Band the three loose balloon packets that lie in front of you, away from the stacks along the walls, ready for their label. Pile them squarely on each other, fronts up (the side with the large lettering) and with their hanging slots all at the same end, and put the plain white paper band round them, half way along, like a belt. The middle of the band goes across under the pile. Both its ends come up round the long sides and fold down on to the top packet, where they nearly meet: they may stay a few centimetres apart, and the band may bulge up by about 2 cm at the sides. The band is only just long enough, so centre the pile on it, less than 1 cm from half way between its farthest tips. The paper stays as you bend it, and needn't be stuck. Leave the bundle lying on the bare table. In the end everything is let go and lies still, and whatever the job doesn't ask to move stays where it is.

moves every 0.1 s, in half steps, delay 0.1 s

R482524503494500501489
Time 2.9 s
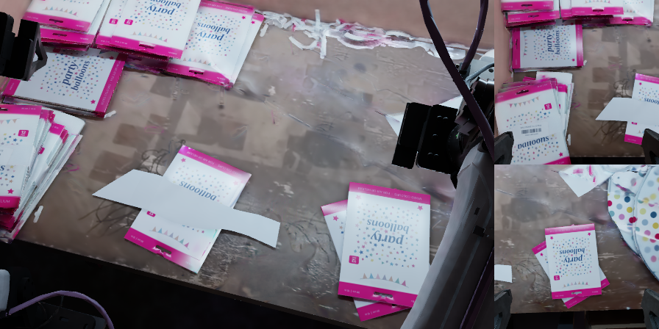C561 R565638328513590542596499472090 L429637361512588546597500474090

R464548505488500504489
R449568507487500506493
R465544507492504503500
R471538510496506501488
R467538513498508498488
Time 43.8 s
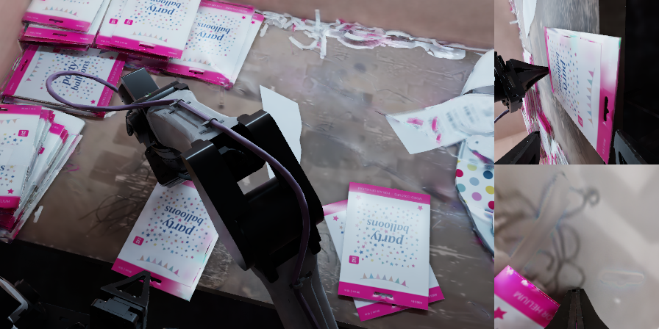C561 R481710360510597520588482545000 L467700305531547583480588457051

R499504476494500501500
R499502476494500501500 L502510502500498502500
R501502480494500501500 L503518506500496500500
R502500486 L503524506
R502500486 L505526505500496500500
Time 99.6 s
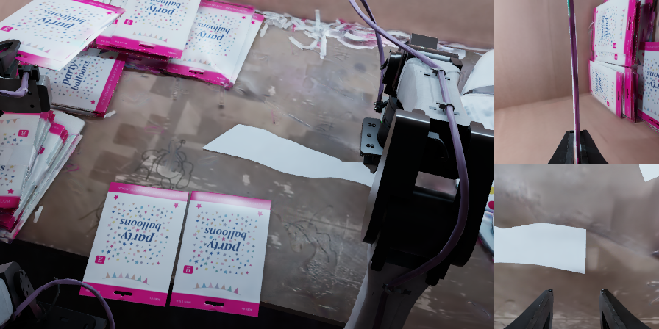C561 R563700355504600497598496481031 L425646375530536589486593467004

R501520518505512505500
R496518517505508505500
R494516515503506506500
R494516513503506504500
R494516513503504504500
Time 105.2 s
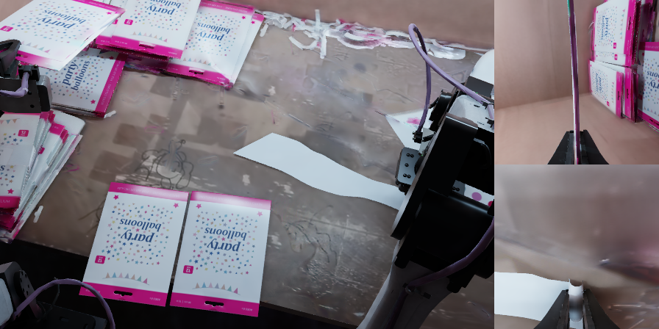C561 R576711347497600500596503473009 L425646375530536589486593467004

R519488489499496492517
R511482490497496494509
R509456493497496494510
R505428493497496496505
R503430494
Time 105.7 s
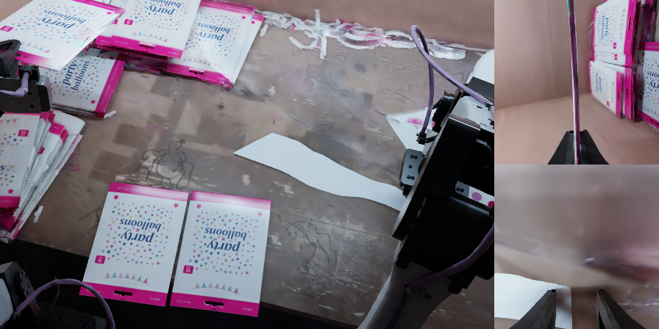C561 R578710345499600497596501473029 L425646375530536589486593467004

R506436501503496495500
R509446509507496493500
R512450512509496493500
R514452516511496492500
R514452516511496492500
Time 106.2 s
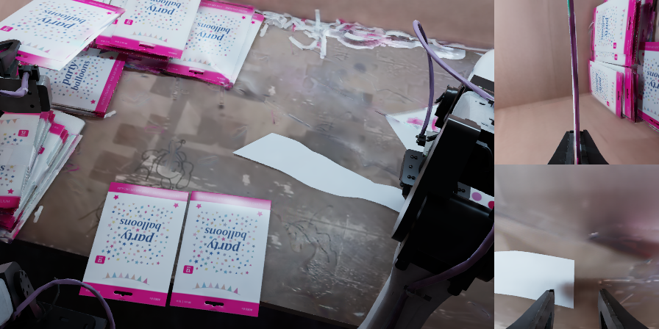C561 R577707343497600494596501473030 L425646375530536589486593467004

R514458516511496492500
R512472510507496495500
R506492503
R502504498
R502506498
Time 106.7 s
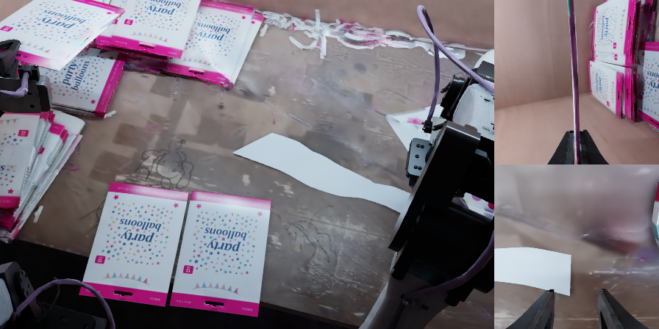C561 R579701346501600499597499475030 L425646375530536589486593467004

R500506498
R500506498
R500506500
R500506500
R500506500
R500506500
R500506500
R500506500
R500506500
R498504500
R498504498
R498504498
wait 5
R490486499502500500500 L530504498502502500497
R482470501504500501500 L558508496
R476456501506498501500 L580512493502504500497
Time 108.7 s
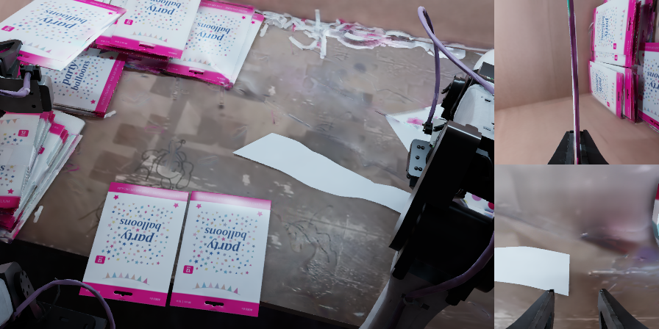C561 R579702345500600499597499475030 L430646374532536588485593468004

R472442502510500501493 L576514491502500500497
R466428505512498500493 L566514495502494500497
R462426505514498502495 L564514497504492499497
R460428504513498504495 L562512497506490499497
R460432504513498504500 L560508498506488499497
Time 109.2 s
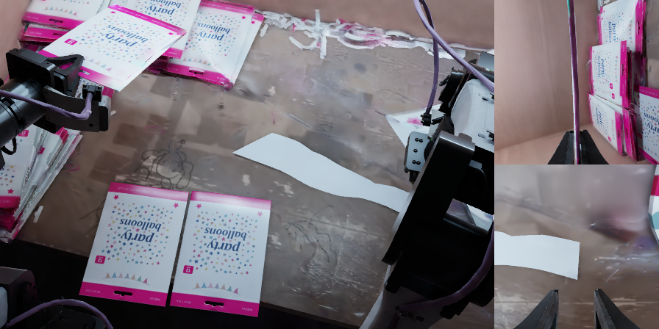C561 R575693345501600503597500476022 L450650370539537584480593469004

R460430504513498504500 L561506500508488497497
R459428508515498504500 L561506500508488497497
R461424508515498504500 L561512500506486497497
R461422510517498504500 L560510498506486497497
R463422511517498504492 L560508498507486495497
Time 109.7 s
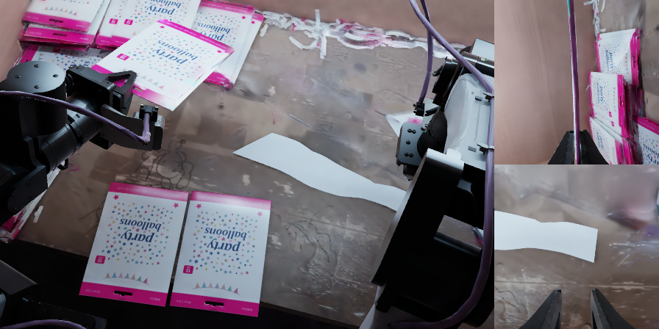C561 R570685345499600507598502478020 L468654366542537583477593470004

R463424509517498504492 L558510496507486495497
R463424507517498504500 L560512496507486495497
R460426506517498504500 L560516494507486493497
R460424506517498504500 L560516494507486493497
R460426506517498504500 L559514492507488491497
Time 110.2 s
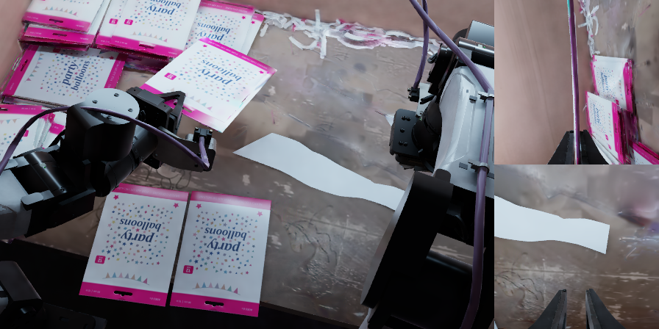C561 R565676345498599512598505480012 L484661362542538583474592471004

R463426507517498504495 L561514491507488491497
R462428505517498504495 L563512491507488489497
R460428504517498504500 L568508493507488489497
R460428502517498504500 L572502494506488485497
R460428502517498504500 L574500494506488483497
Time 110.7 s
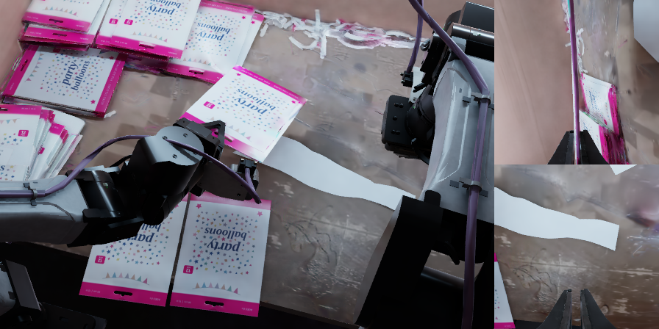C561 R560667346497599517598506481005 L498671356541540582471591470004

R460430502517498504500 L572502492506488483497
R460432500517498504495 L571508490506488485497
R459432498517498504495 L573510488506490487497
R459432498517500504500 L575512487504490487497
R457434498519498503500 L575512487504490487497
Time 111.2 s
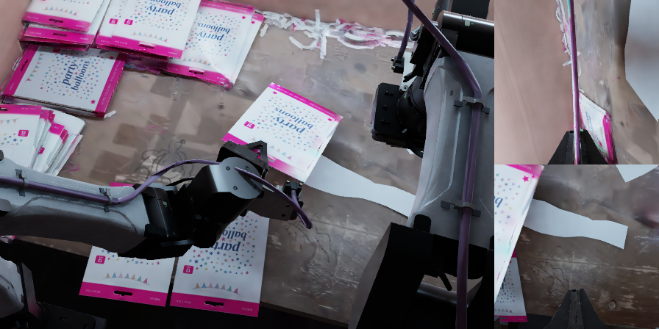C561 R555659346496598522598508483000 L514678351541540582472591470004

R455436498519498505500 L575512487504490485497
R457440496517498506500 L569514488504490487497
R467448499515500504500 L548508493505490489497
R469452498515500504500 L540504496503490490497
R471456498513500504500 L534502499503490490497
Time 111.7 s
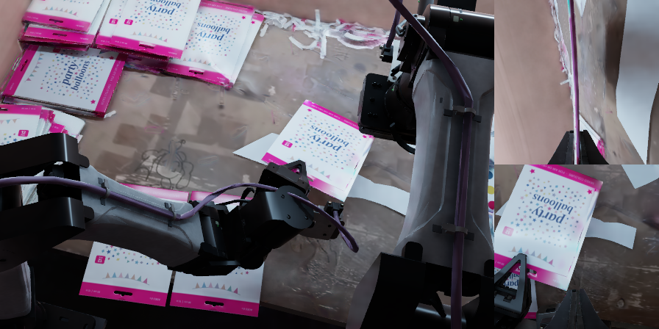C561 R550653345495596526598509484000 L526683348542538582474592470004

R471456498515498504500 L536502499503490492497
R474456500515498504500 L532506498503492494497
R476458499514498502500 L524506499503492495497
R478460499512498502500 L518506499503492495497
R478460499512498502500 L516506500503492495497
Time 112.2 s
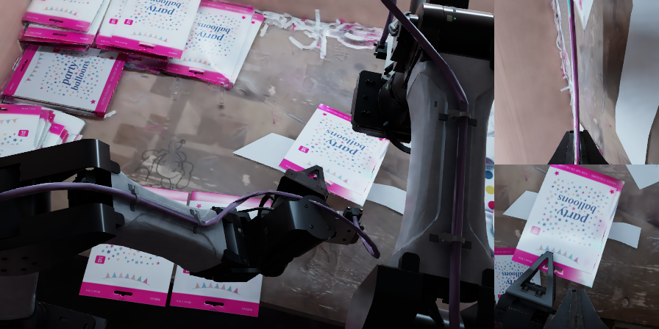C561 R547651345494596527598510485000 L533684346542537583477593470004

R480460499512498502500 L516504500501494496497
R480462499514500502500 L516504500501494496497
R482462499514500502500 L516504500501494496497
R484464500514500502500 L510504503502494498497
R486468500512498502500 L504504501502494500497
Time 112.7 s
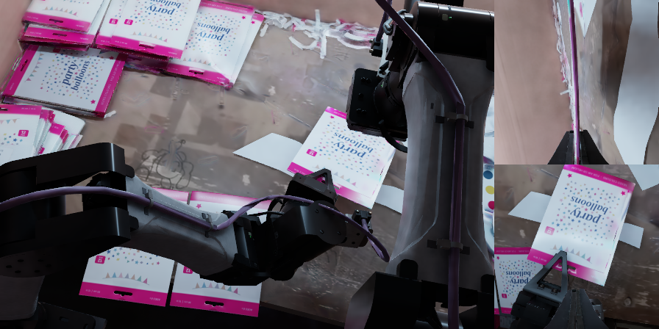C561 R546650345494596529598511485000 L536685345542537583479593470004

R486470502510498503500 L501502504504494499497
R486470502510498503500 L501502504504494499497
R486472502510498503500 L501502504502494500497
R488476502510498503500 L501502504502494500497
R492482499508500501500
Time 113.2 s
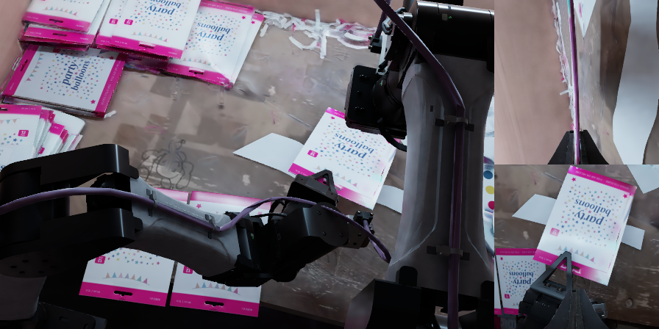C561 R545647345493595531598512486000 L536685346541536584479593470004

R496490503
R499496504
R503500506
R503502504
R503502504
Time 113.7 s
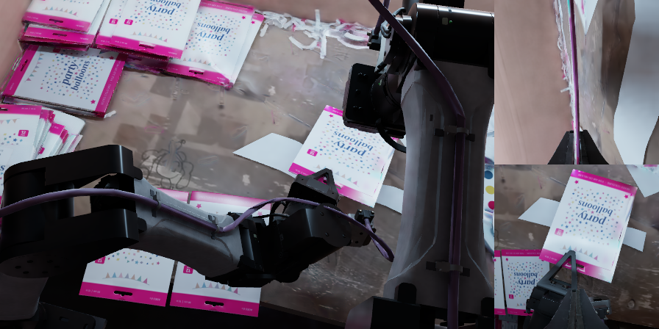C561 R544646345493594533598512486000 L536685346540535585480593470004

R503504504
R502504502
R502504502
R502504500
R502504500
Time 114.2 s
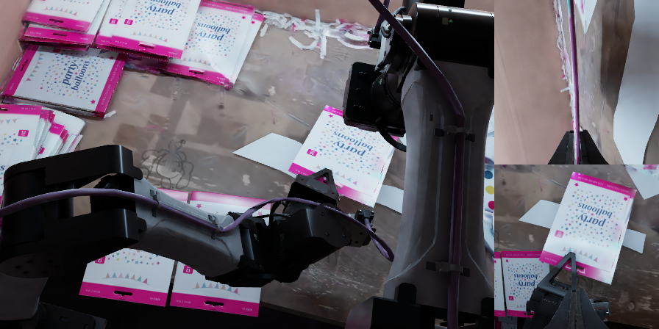C561 R544646345493594534598512486000 L536686346540536585480593470004

R502504500
R502504500
R502504500
R502504500
R500504500
R500504500
R500504500
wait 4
L492508503502502500497
L485516508
L476530514502504502497
L468542515500506502497
L472540516
L482528513
L493516507
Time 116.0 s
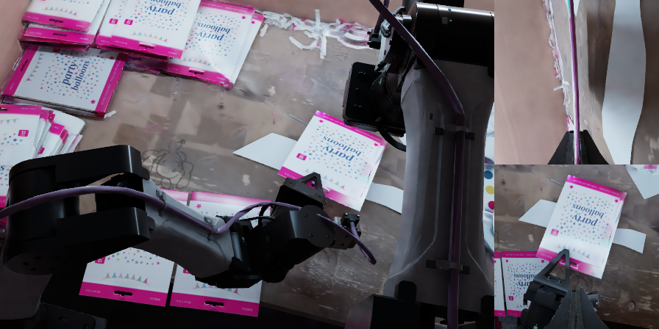C561 R544646345493594534598512486000 L531692347540536584478593470004

L496514503
L492518503
L490522503
L491512505500502502515
L491502507500502502515
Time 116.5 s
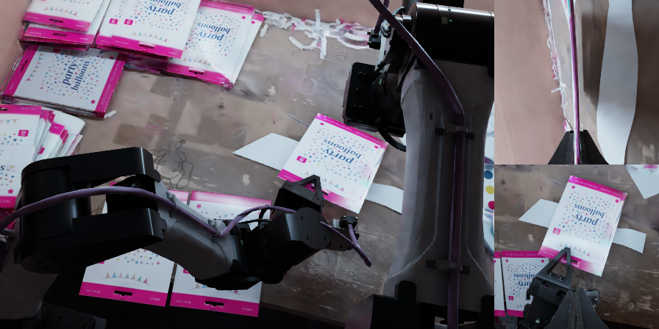C561 R544646345493594534598512486000 L532694347542536583479593471006

L486512502497500505524
L483526494491500507513
L480538489487500508519
L480546487483500510513
L480546487481502511511
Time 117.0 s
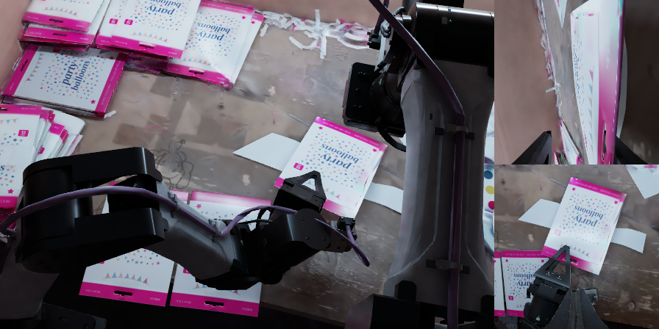C561 R544646345493594533598512486000 L531697347541540582478592467042

L480546487482502513500
L479534481485502510500
L478520473491500507500
L473512467495500505500
L470506462
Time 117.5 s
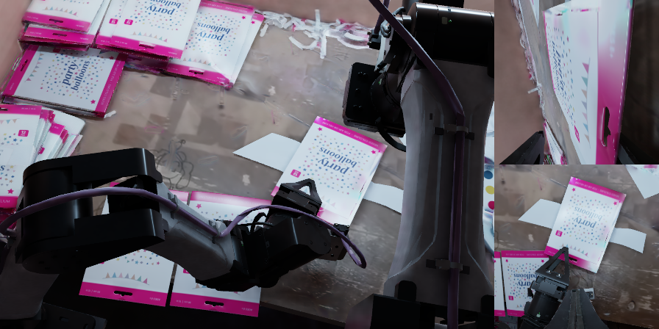C561 R544646345493594533598512486000 L529703343539547579473588460046

L463498467493498505500
L464484475489496506500
L476444485481494507500
L482418490474496514500
L491432493477498511500
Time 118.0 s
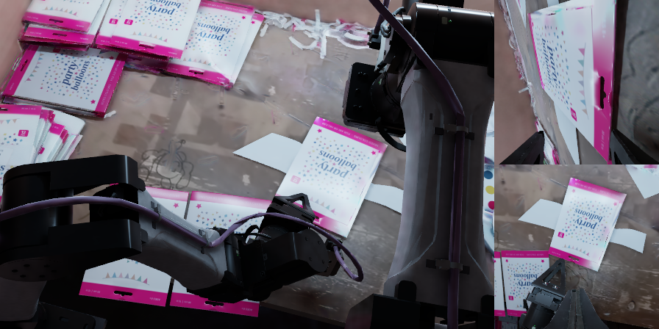C561 R544646345493594533598512486000 L526699338537555575470583454046

L487462494483500510500
L471508496490500514500
L467526499492500515500
L476516501495500509500
L480512501495500507500
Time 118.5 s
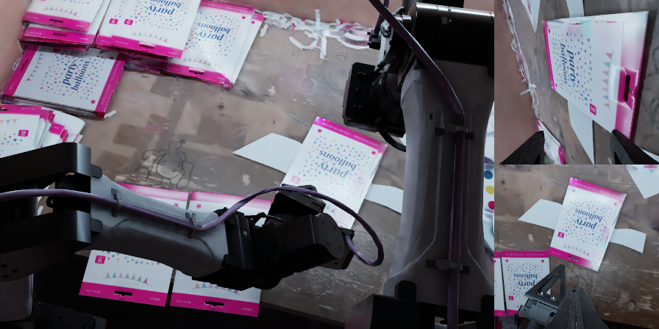C561 R544646345493594533598512486000 L527693337536560572468580449046

L482508503
L490502499
L496494501
L500490500
L502490500
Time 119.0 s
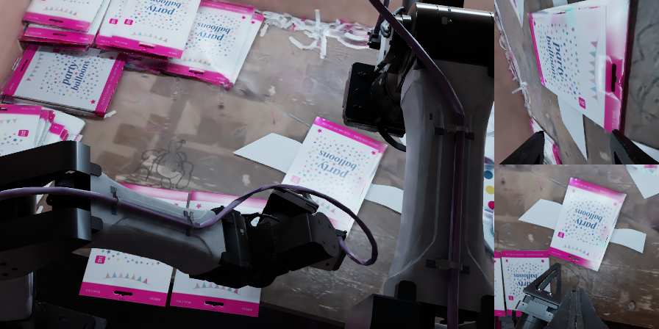C561 R544646345493594533598512486000 L525695337534562570466578448046

L502494500
hold
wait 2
R508524503493484495514 L496498515500504500500
R517546506488470490510 L490498530500508500500
R523568509484458486518 L486496542500514500500
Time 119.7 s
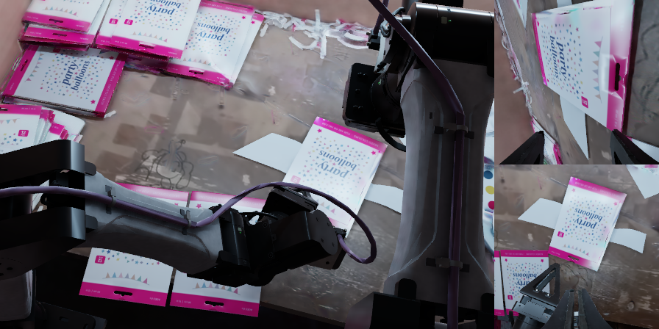C561 R544649345492595531599511490012 L523695339534563570466578447046

R527572508484452484510 L490492546500518500500
R534568509485448482517 L498488541502522498500
R536564509487446482511 L501488538502524498500
R538566509487446482516 L501490536502526498500
R537568507487444482511 L501490538502526498500
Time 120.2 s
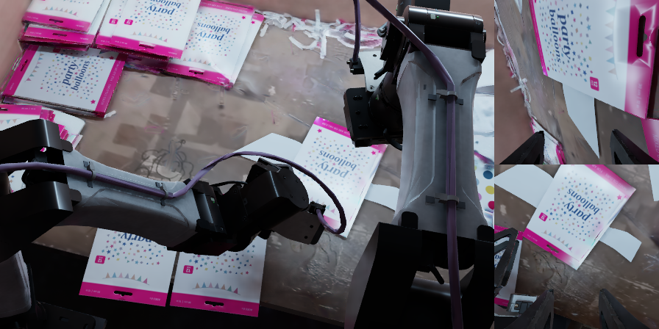C561 R548664347494599516598503519035 L518695349538564566462576448046

R537568507487444482517 L501490536502526498500
R537568507485444482512 L501488536504528497500
R539568507486446484517 L499490536504528497500
R541568506484446484511 L499490536504528497500
R541568504483446482517 L501490536504528497500
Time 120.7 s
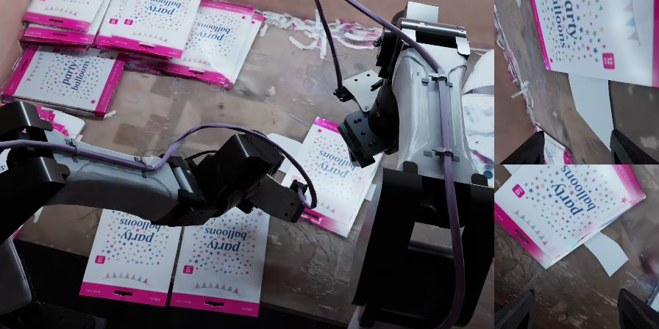C561 R552678349499600505587498549062 L514695358544565562457576451046

R539568503483444482512 L501490534504528497500
R536568501481444482513 L501494534504528497500
R536568501482444484507 L499496535504528497500
R535568501482444484500 L501504534504528497500
R532568498482444484500 L503512534504528497500
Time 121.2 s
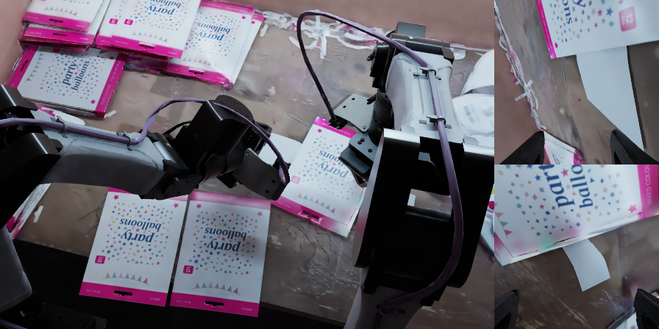C561 R557693351509600497567496574079 L510694367551565557453576455046

R526566496479444483500 L509522537502528500500
R520562497482448484500 L515532536502528500500
R512544496484458488500 L520522527502524500500
R506536497489472491500 L524518515506518497500
R506528497493484495500 L527516506505514495500
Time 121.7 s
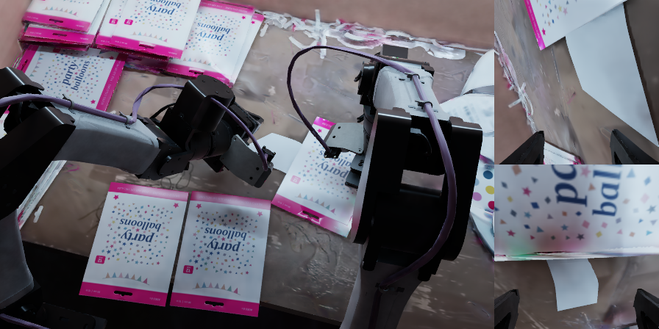C561 R560704352519598492546499589079 L508699373555566551448575459046

R503526494494490497500 L525520505505512495500
R501526490494494499500 L521524503504510497500
R499524490494494499500 L516524502504508497500
R497518490494494501500 L514520502502506498500
R499516490492496501500 L512522500502506500500
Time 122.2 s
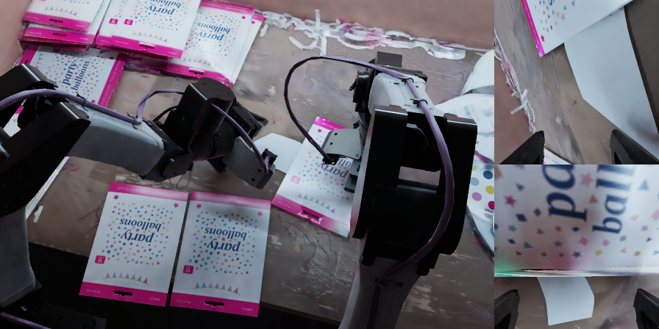C561 R560708352520598493544497590079 L510701374557564551449577461046

R499516490492496501500 L510524499500506500500
R498516488492496501500 L510526499500506500500
R496514488492496501500 L508528497500506500500
R494510489492496501500 L508526497500506500500
R494508489492496501500 L507522495500506500500
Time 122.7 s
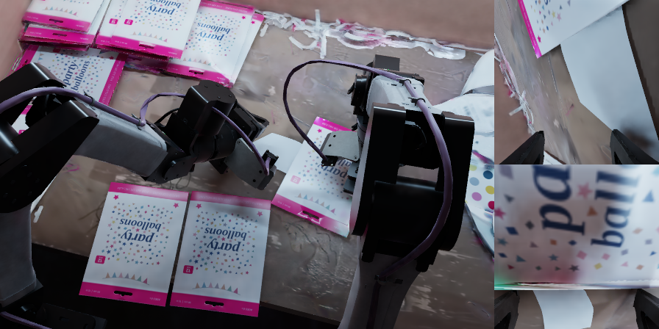C561 R560710353520598493543497590079 L510703374558564551449577462046

R494506487492496501500 L505520495500506502500
R496506486492496501500 L505520495500506502500
R496506486492498501500 L505520495500506502500
R496506486492498501500 L505520495500506502500
R496506486492498501500 L503518494
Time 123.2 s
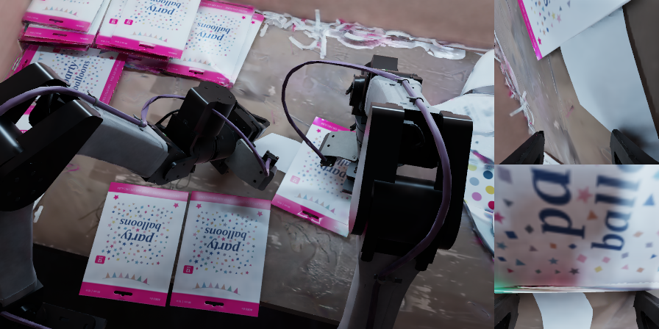C561 R560710353521598493543497590079 L511704374558564551449577462046

R496506486492498501500 L503510495
R496504486492498501500 L504502497
R498504488494498501500
R499504492
R499504494
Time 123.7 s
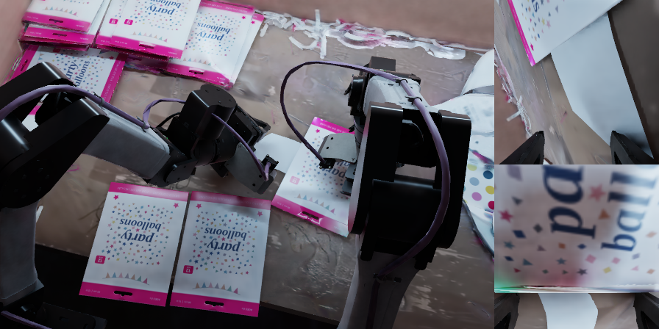C561 R559711352521597491542499591079 L511706374559564550448577463046

R499504494
R499504494
R499504496
R499504494
R499504494
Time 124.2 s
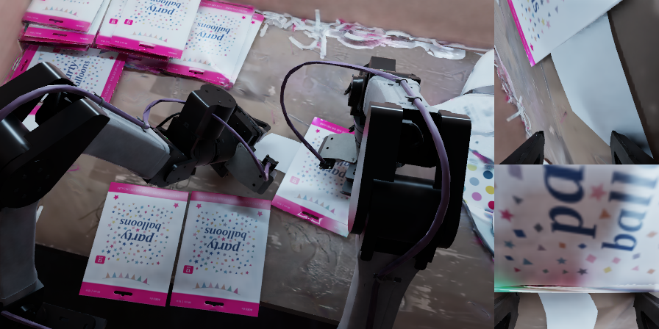C561 R559711352521597491542499591079 L511706374559564550448577463046

R499504496
R499504496
R499504496 L500504500
R499502496 L500506500
R499504496 L500508500
R499504496 L500508500
R499504496 L498508500
R499504494 L496510499
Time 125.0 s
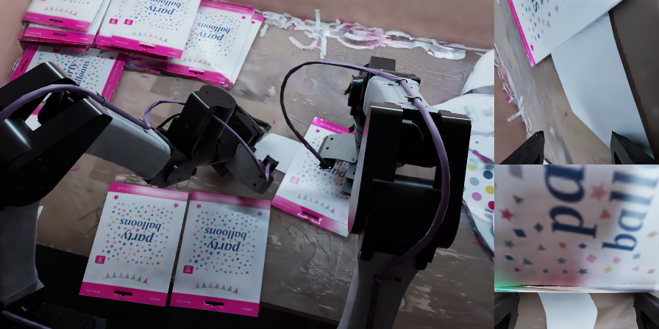C561 R559711352521597491542499591079 L511706374559563550448578464046

R499504496 L496510499
R499504496 L495510497
R499502496 L495510497
R499502496 L495510495
R499502496 L497510494
R499504496 L495510495
R499504496 L495510497
R499502496 L495508497
R499502496 L495508495
R499502496 L495508497
R499502496 L495508497
R499502496 L495508497
R499502496 L495508497
R499502496 L495508497
R499504496 L497508494
R499504496 L497508494
R499502496 L495508497
R499502496 L495508497
R499502496 L495508497
R495502497 L497508496
R492504499 L495508497
R486502502 L495508497
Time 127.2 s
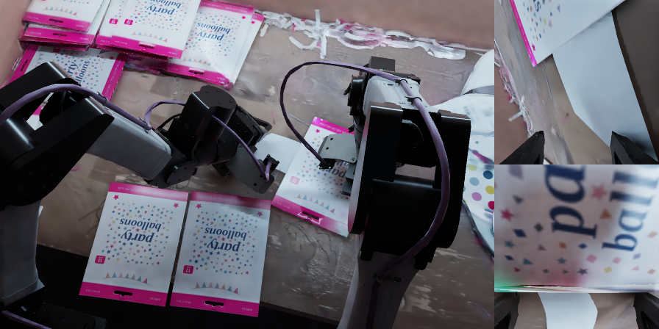C561 R559711352522597491542499591079 L512706375560562551449578464046

R482502504 L495506497
R480502505 L495506497
R479502507499502506500 L498506498
R479504507501502506500 L498504498
R481504507501502508500 L498504498
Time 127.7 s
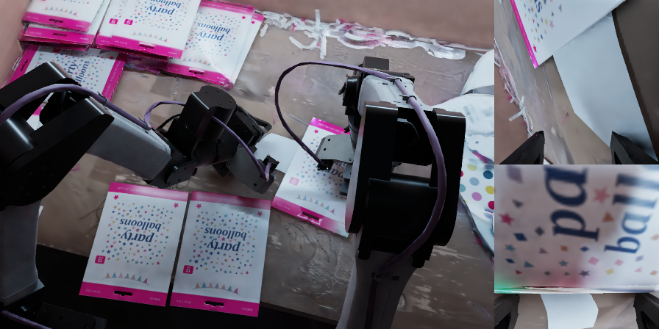C561 R559711352524597490541499591079 L512706375560562551449578464046

R481504507501502508500 L498504498
R481504507501502508500 L498504498
R481504507501502508500 L500504498
R481504507501502508500 L498504498
R481504507501502508500 L498504498
R481502507501502508500 L498504498
R481502507501500508500 L500504498
R481504507501500508500 L498504498
R484502504501500508500 L498504498
R488500504501500508500 L498504498
R488498504501500508500 L498504498
R490496503501500508500 L498504498
R488496504501500508500 L498504498
R488494504501500508500 L500504498
R488494504501500508500 L498504498
R490494503501500508500 L498504498
R490494503501500508500 L498504498
R490494503501500508500 L498504498
R488494504501500508500 L498504498
R490494503501500508500 L498504498
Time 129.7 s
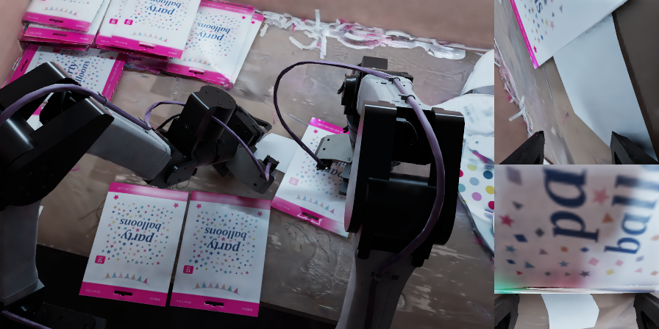C561 R558711352524597490542500591079 L512706375560562551449578464046

R493496505503500508500 L498504498
R495496507 L498504498
R499496506 L498504498
R499496506 L500504498
R499496506 L500504498
R497496506 L498504498
R499494506 L498496498
R501490506 L498486498
R512466500 L498460498
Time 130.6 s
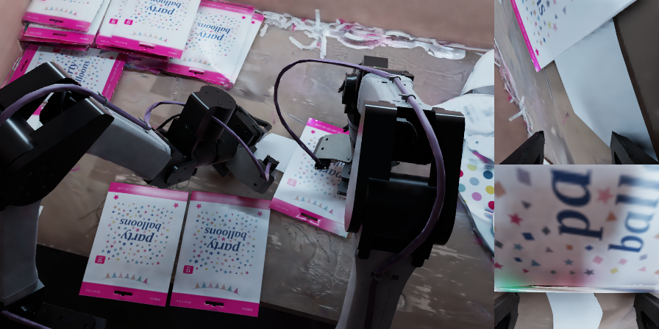C561 R557710351521597489541501591079 L512706375560562551449578464046

R525444494 L498434498
R516438498506508501489 L490428473500492502500
R505432507510516497489 L490424455504482497500
R493434521515520494493 L490416445511474494500
R495446521515520492500 L504412471516478488500
